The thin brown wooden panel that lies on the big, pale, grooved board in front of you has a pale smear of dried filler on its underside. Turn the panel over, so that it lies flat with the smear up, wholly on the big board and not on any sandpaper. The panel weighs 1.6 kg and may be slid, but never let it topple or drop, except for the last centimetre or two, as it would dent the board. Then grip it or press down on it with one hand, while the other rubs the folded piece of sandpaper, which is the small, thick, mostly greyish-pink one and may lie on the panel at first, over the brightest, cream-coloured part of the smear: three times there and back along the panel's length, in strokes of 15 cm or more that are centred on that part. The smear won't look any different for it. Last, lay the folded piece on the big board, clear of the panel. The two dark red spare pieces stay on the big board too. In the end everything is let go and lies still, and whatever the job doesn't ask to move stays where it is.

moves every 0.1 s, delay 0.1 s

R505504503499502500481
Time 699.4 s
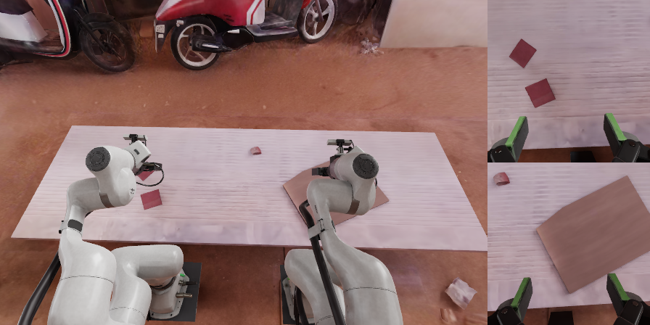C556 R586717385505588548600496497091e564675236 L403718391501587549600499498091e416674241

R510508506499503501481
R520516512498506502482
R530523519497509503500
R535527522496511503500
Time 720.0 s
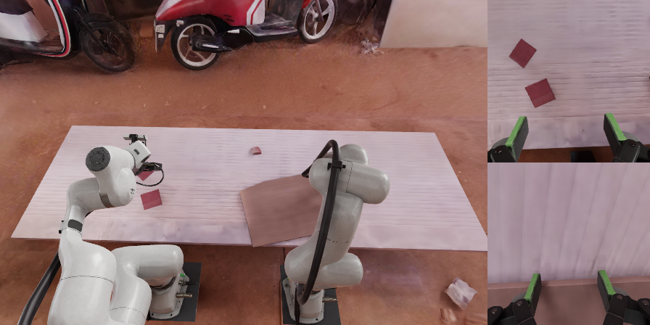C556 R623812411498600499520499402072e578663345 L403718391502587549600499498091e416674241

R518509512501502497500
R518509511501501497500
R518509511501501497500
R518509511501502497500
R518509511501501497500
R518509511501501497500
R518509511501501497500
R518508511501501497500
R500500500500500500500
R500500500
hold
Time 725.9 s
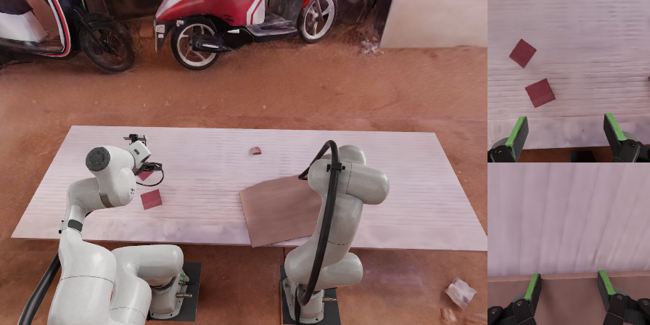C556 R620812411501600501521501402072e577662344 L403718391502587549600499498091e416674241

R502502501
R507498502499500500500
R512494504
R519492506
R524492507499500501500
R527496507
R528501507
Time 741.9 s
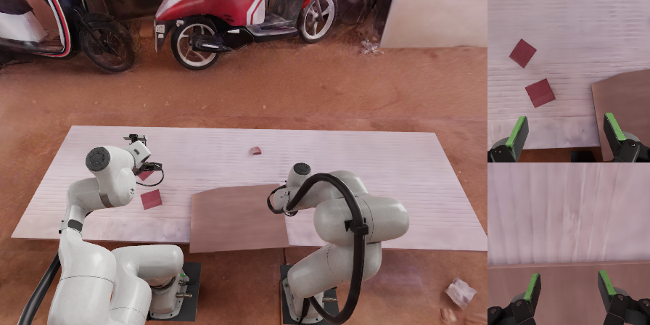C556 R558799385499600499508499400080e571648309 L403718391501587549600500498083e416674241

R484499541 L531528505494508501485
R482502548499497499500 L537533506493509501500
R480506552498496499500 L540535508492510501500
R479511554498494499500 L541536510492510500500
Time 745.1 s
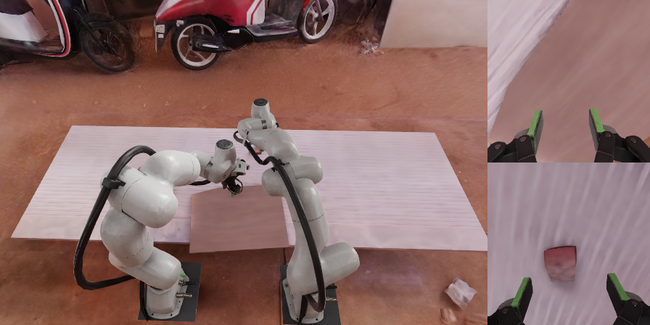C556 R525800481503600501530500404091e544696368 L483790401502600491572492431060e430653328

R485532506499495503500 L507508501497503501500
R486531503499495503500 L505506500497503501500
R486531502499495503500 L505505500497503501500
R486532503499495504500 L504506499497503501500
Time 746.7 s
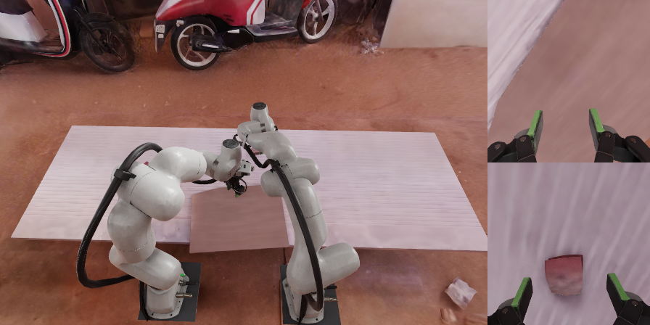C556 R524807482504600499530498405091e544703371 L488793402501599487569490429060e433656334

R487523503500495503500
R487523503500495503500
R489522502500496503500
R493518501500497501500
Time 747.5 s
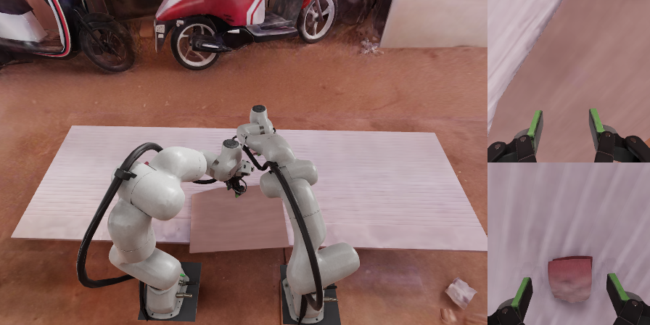C556 R522813484501600500534500406091e544708372 L487793402500599486569490428060e434656334

R499502497
R499503496
R499503496
R499503496
R499503496
R499503496
R499503496
R500502497
R500502497
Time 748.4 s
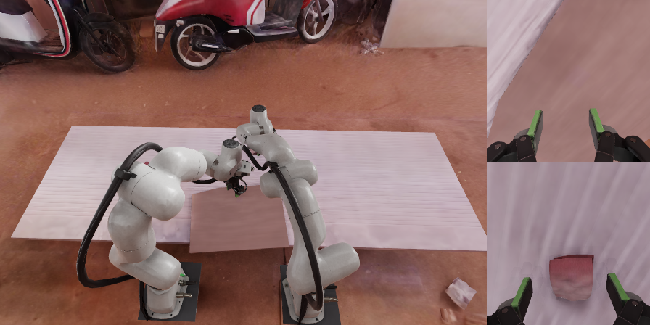C556 R521813484500600500534500406091e543708372 L487793402500599486569490428060e434656334

R501500498
R502500498
R502499499
R502499499
R502499499
R502499499
R502499499
R502499499
R502499499
R502499499500500500460 L501500495502502501500
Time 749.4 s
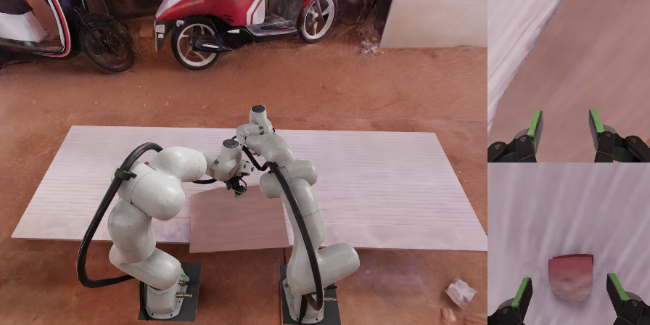C556 R521813483500600500534500406091e543708372 L487794402500599486569490428060e434656334

R503499499500499500460 L502500491504503502500
R502499499500499500460 L503500480508505503500
R502500499500499500460 L503500471512505504500
R501500499500500500460 L503499459516507504500
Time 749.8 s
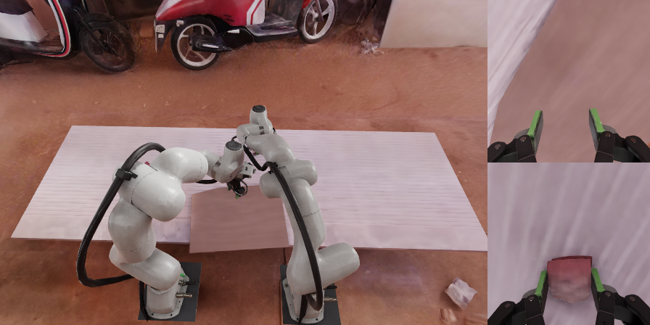C556 R521813484500600500535500406051e543708372 L488795400497599490565494424060e434655333

R501500499500500500460 L501495449519508505500
R501499499500500500460 L500491444521509505500
R501499499500500500460 L499488442522510504500
R501491499500500500460 L498487443522510504500
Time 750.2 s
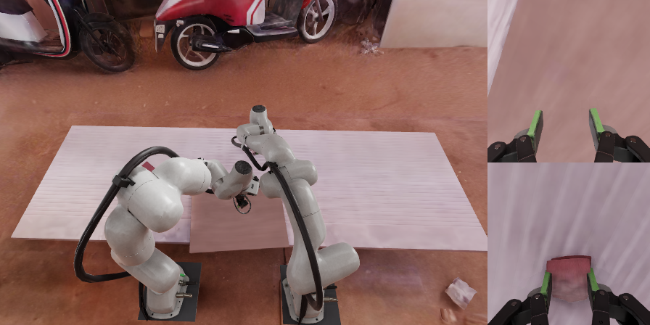C556 R521813484500600500535500406045e543708372 L491797389489599508556513418060e435653326

R501483499 L497488444522510503500
R504469497500499500490 L498489446522511503500
R507458495499497500490 L498490446521511503500
R520461488499492500490 L498491447521511504500
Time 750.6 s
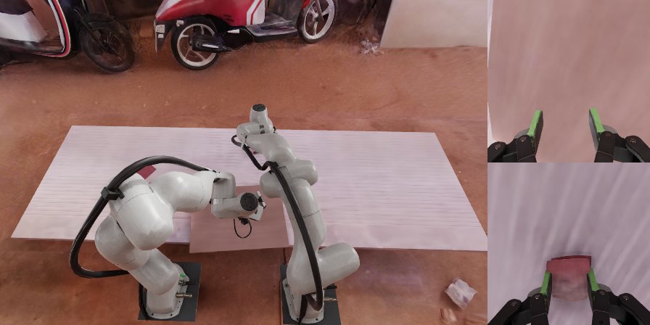C556 R522810485500600501536501407045e544707372 L493796374486594532543535417060e433650316

R531469481498488500490 L497490449522511505500
R542482474498485500490 L497490450522511505500
R548491471498484500490 L497490451523511505500
R549496470499483500490 L496490453523511505500
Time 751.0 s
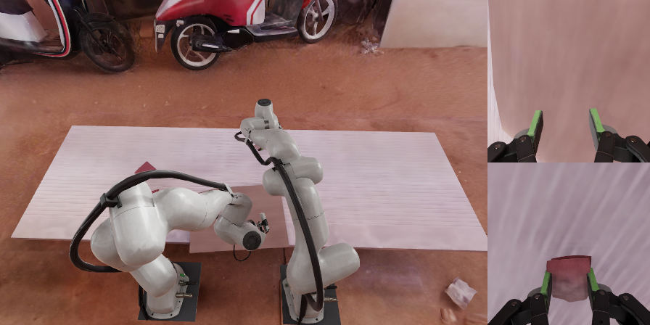C556 R529802483500600500547500412045e546698370 L495796359486584552530554421060e433649309

R547497470500482500490 L496491454523512505500
R544496470500481500490 L497493454522512505500
R541495469500481500490 L498498453520512505500
R540494470500480499490 L499504454519511506500
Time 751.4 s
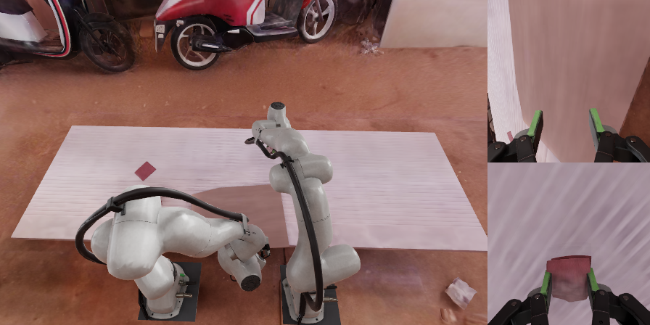C556 R545802477500600499562499421045e552690367 L496792345489568572516573434060e436650303

R540493470501480499490 L500509454517510506500
R539493471501479500490 L502521462513508505500
R539494471501479500490 L502533469509505504500
R539494472500479500490 L499541481504502503500
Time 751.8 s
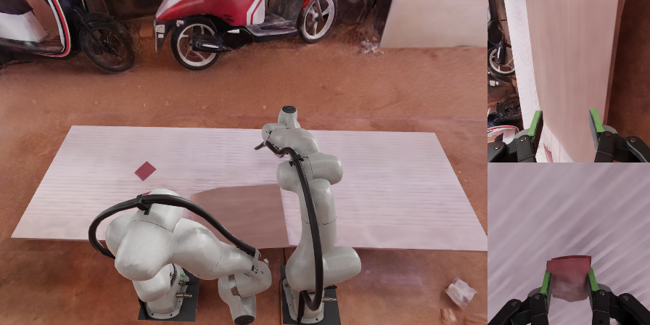C556 R558803470500600499576499435045e557683364 L497792333496552585505585448060e446653304

R539493472501479499490 L496545490
R539493473501479499490 L494543499
R539493473501479499490 L493539505
R537493474501479500490 L494534507
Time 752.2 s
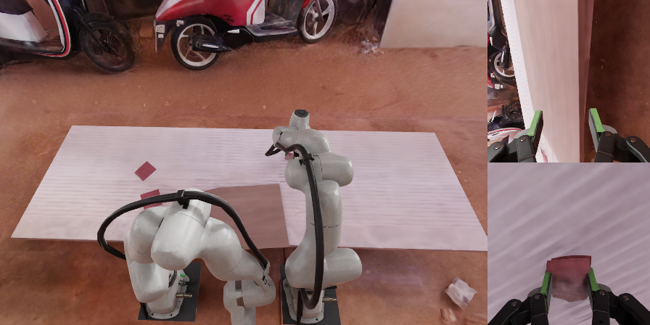C556 R572803464500600499587499451045e564679361 L497803330497550587502587450060e462662310

R537493474501479500490 L494525511
R538493475501479500490 L494517515
R537493475501480499490 L493512517
R523493481501485499490 L493506512
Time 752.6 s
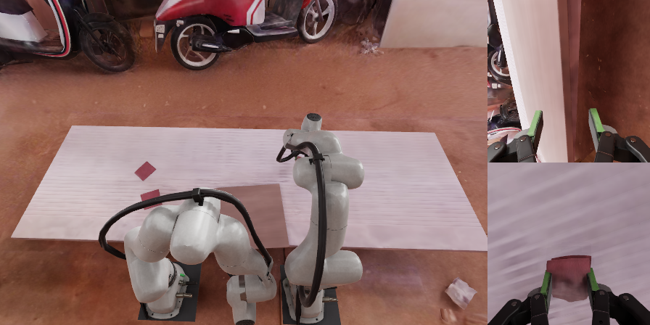C556 R586803458500600498595500469045e569675359 L497811335496550587502587450060e468668314

R519492483502487499490 L493506510
R515492485502487499490 L493507509
R516493486502487499490 L492508509
R515493486501488499490 L490509508497499499500
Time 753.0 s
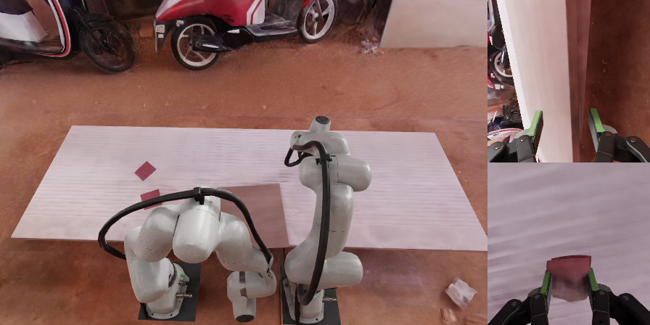C556 R594803454500600499598500481045e573673357 L498811340496548588502588452060e469668315

R513493488501490499490 L489509507497499499500
R510493489501491499490 L489509505497499499500
R505493492501493499490 L489508502497499499500
R503493493502494499490 L489508499497499499500
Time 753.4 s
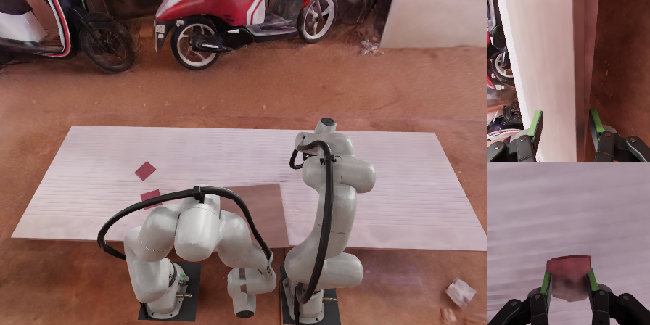C556 R599803451499600498599501488045e576672356 L498812343496547588502588453060e469669316

R502492493502494499490 L489507498496499499500
R503492492502494498490 L490507498496499499500
R504492492501493498490 L490506498497499500500
R504492492501494499490 L489506498497499500500
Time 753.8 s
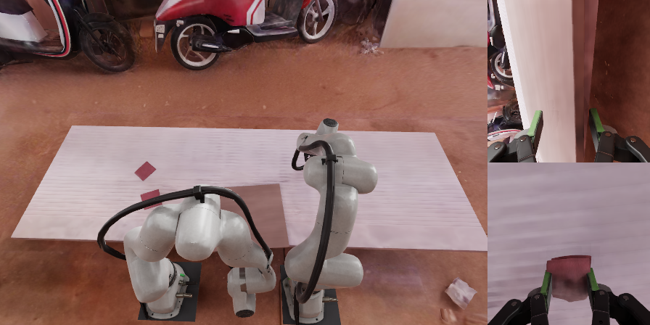C556 R601803450499600499600500492045e577672355 L498812343496548588502588452060e469669317

R501493494501495499490 L490506498497499500500
R499493495501496499490 L490506498497499500500
R497493495501497499490 L490506498497499500500
R495493496501497499490 L490505497497499499500
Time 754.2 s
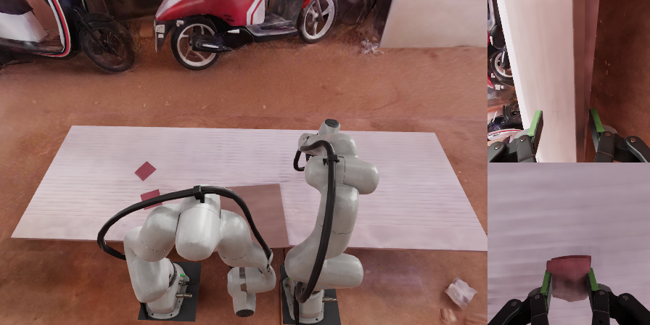C556 R603803450500600499600500494045e577672355 L498812344496548588502588452060e469669317

R495493496501497499490 L490505497497499499500
R496493496501497499490 L491505497497499499500
R496493496501497499490 L491504497
R497493496501497499490 L492503497
